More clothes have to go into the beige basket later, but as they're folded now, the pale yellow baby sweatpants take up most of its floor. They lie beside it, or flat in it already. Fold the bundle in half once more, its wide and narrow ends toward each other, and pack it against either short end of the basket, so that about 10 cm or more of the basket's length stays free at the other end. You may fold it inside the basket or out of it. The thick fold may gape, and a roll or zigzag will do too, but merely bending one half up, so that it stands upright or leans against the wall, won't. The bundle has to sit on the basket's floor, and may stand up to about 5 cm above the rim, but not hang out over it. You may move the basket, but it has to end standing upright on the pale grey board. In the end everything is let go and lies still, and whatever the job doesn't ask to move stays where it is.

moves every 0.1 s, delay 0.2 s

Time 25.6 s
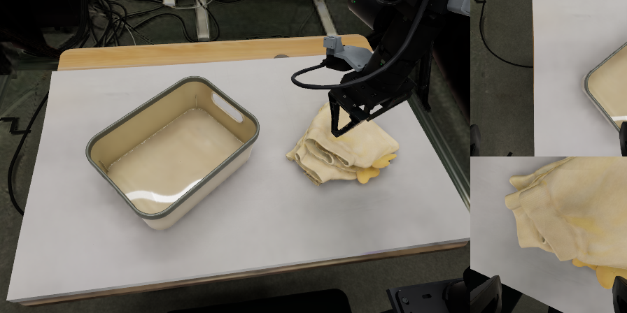C558 R556611337488599490583516554079 L423565316495588547599499513098

R507503501
R506502501
R504500501
hold
hold
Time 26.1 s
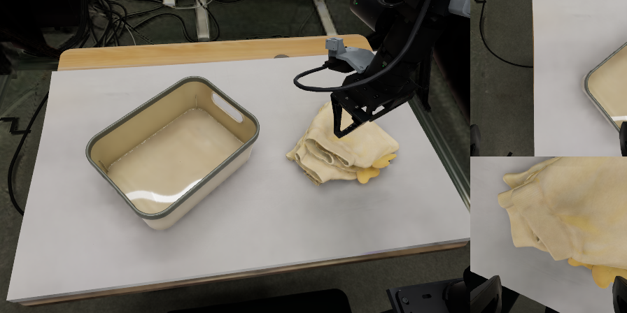C558 R557612337489599491583514554079 L423565316495588547599499513098

hold
hold
R500515500
R501527500
R502525498
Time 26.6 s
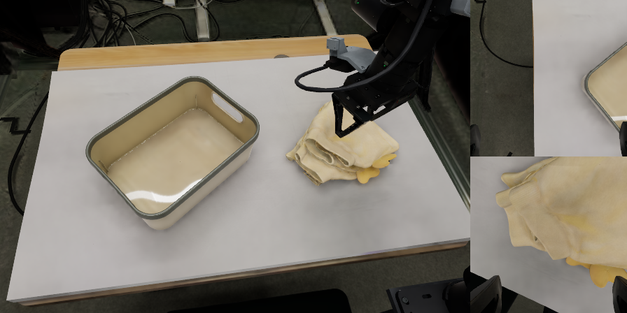C558 R557612338489599493582514555079 L423565316495588547599499513098

R502523497497500499500
R501524499
R501522498497500499500
R501522497496500499500
